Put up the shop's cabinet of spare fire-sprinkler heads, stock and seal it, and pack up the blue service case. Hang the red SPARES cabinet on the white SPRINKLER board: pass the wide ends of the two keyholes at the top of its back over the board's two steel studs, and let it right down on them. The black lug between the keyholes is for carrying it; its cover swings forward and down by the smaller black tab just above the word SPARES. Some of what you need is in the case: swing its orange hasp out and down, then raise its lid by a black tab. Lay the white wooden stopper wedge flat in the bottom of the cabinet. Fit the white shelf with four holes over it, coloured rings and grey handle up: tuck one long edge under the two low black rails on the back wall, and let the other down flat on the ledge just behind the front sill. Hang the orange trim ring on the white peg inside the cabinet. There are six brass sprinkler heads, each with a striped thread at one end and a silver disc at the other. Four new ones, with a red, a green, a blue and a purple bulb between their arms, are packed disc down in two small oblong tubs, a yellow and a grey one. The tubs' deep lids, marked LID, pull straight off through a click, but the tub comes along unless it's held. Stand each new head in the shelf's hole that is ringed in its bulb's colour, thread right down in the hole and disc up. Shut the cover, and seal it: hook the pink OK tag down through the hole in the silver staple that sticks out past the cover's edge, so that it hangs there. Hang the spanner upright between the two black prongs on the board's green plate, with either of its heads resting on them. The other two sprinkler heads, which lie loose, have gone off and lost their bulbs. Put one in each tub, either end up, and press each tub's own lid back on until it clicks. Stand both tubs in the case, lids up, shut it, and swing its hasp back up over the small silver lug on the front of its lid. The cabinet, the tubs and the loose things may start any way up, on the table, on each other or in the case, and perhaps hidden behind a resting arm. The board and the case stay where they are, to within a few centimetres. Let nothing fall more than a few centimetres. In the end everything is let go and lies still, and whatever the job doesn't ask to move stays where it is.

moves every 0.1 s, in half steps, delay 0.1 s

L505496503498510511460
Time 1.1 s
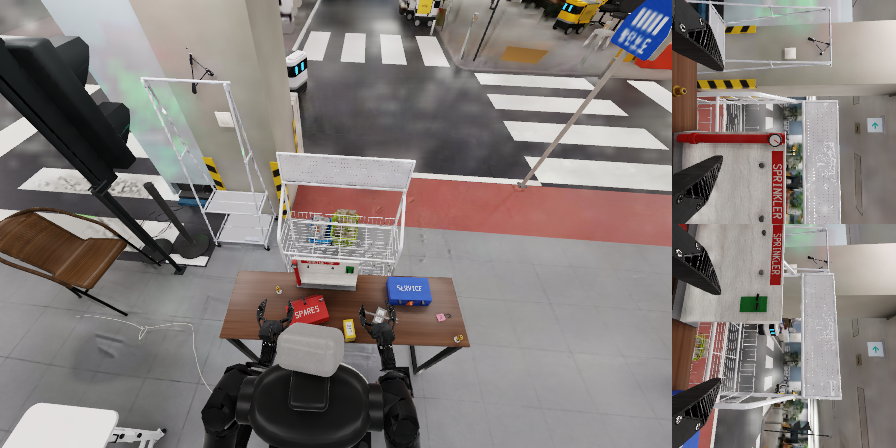C552 R544778364486498599599499514098e554765215 L437780368504497600600502496098e415766220

L509494504496520521460
L511486506497530533460e393480525
L516484507496538540460e379472536
L520480508495542544466
L519480510495542544476
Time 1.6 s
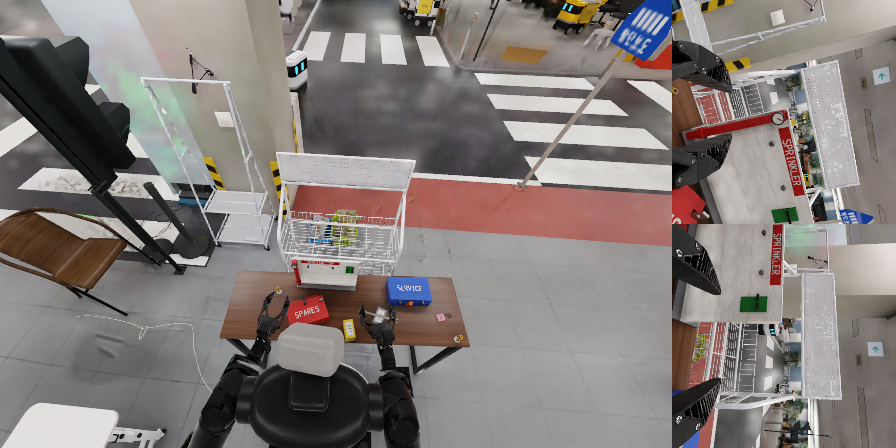C552 R544778364486498599599499514098e554765215 L441778369528506596592526472049e396762225

L517478511495542544487
L515480511495542544495
L517482511495542544500
L515484513497542544500
L517488513497542544500
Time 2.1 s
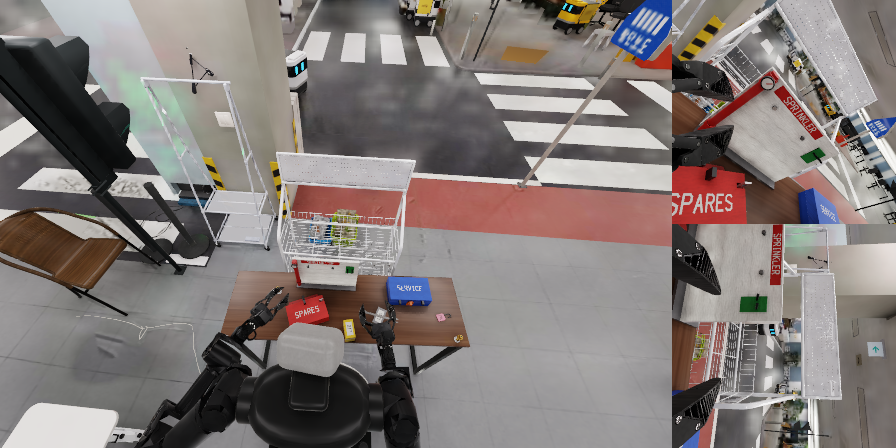C552 R544778364486498599599499514098e554765215 L446776370556528578558553439031e374752242

L515494513495540544500
L515496513495542544500
L515496513495542544500
L513496514497542546500
L515496513497542546500
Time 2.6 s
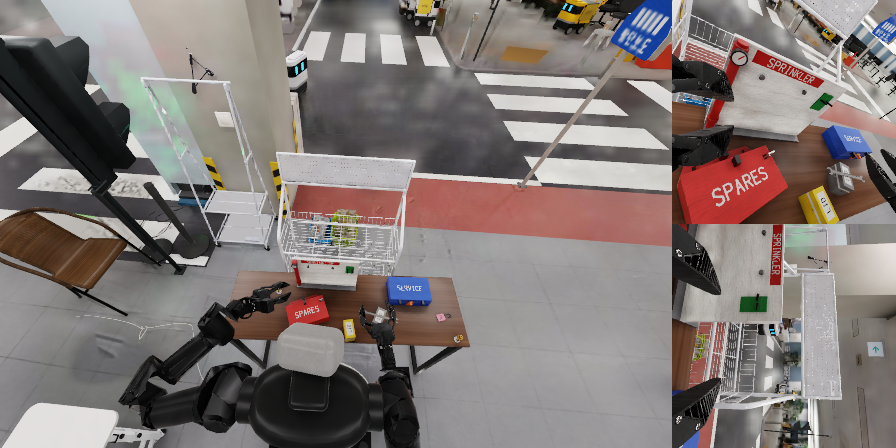C552 R544778364486498599599499514098e554765215 L451776372564557551507562422031e361737267

L515502515495542544500
L518504517495542542500
L522520516496542542500
L522536516496542542500
L521560512493544542500
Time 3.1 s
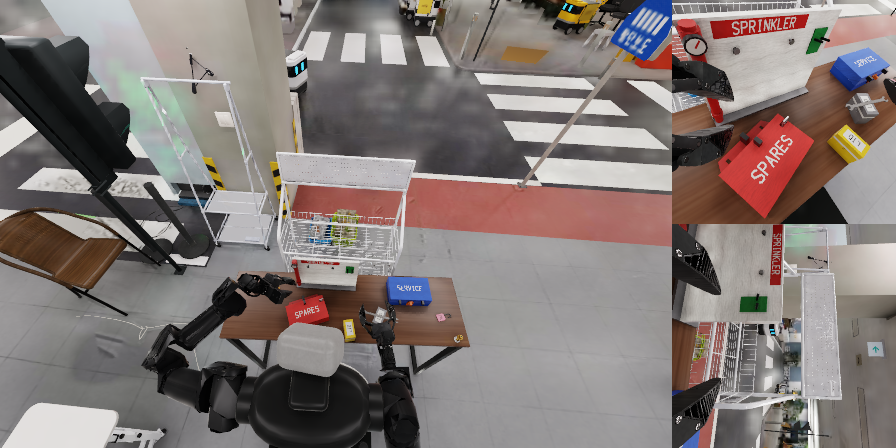C552 R544778364486498599599499514098e554765215 L454780374550583525454550427031e368739292

L517574515493544542500
L517588513493542542500
L517592513493542542500
L516588509494538540500
L512582510494536538500
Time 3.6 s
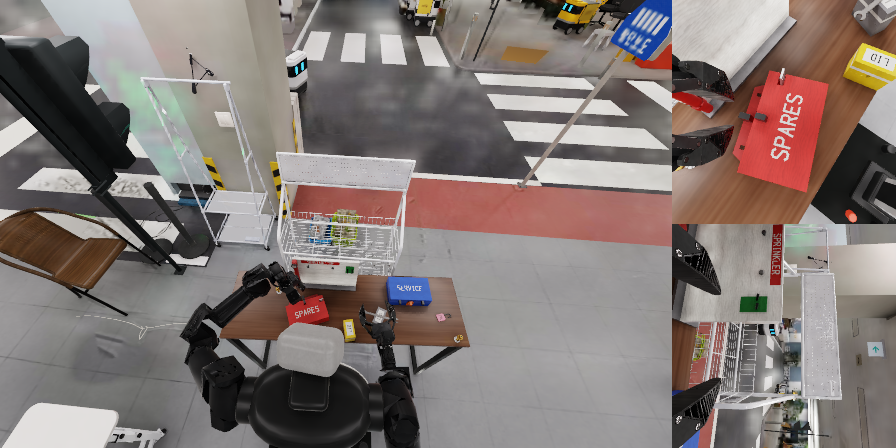C552 R544778364486498599599499514098e554765215 L459800376521598505415520451031e386744312

L509566506494528532500e558484553
L506550507497522525500e546478544
L500524508499512513500
L500508502
hold
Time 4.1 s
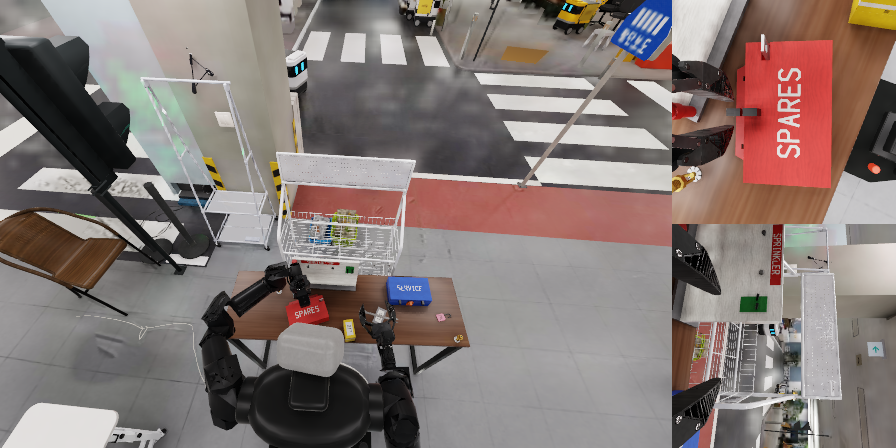C552 R544778364486498599599499514098e554765215 L461813378501600500405500468031e398742322

hold
hold
L501520504502500502500
L502542508
L503550504
L500546502500502500500
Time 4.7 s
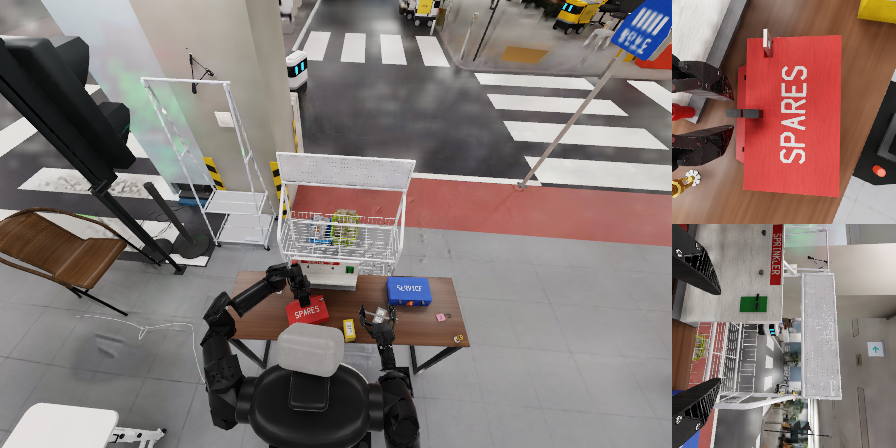C552 R544778364486498599599499514098e554765215 L461818379500600501405501468031e399743322

L500536500
L500530498
L504518497
L502508498
L502504498
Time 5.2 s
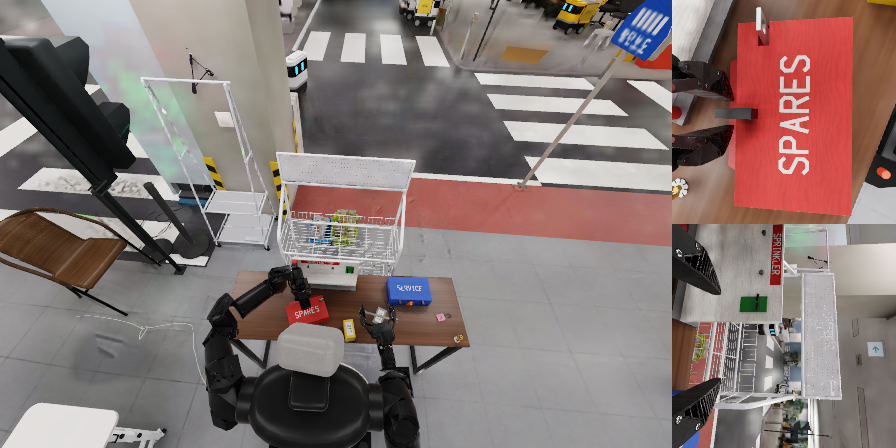C552 R544778364486498599599499514098e554765215 L461824380500600501405501468031e401745322

L502504498
L502502498
L502502498
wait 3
L500500500500500500495
L500500500500500500495
L500500500500500500495
L500500500500500500495
L500500500500500500495
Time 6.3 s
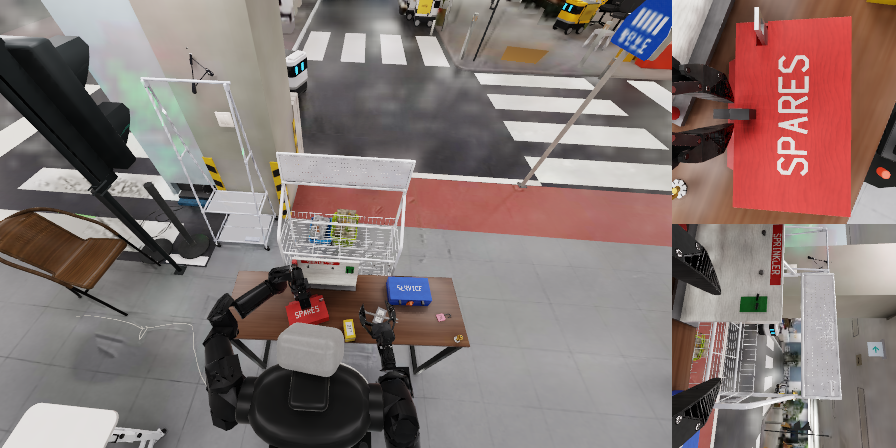C552 R544778364486498599599499514098e554765215 L461825379500600501405501468026e401745322

L500500500500500500495
L500500500500500500495
L500500500500500500495
L500500500500500500495
L500500500500500500495
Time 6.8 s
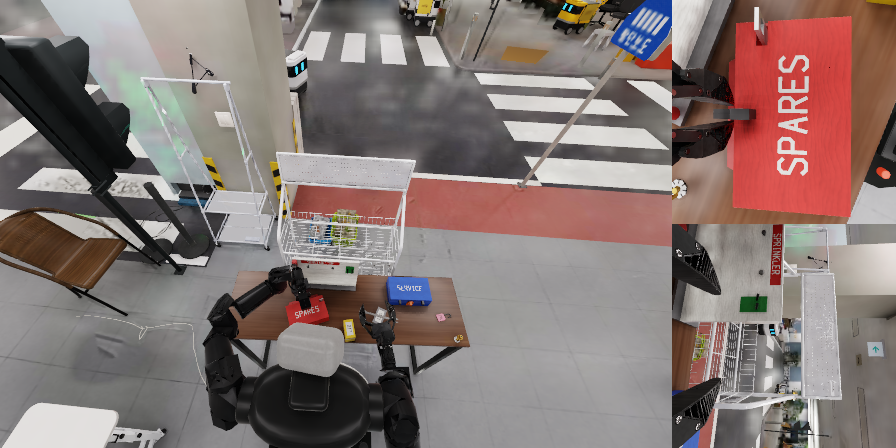C552 R544778364486498599599499514098e554765215 L461825379500600501405501468020e401745322

L500500500500500500495
L500500500500500500495
L500500500500500500495
L500500500500500500495
L500500500500500500495
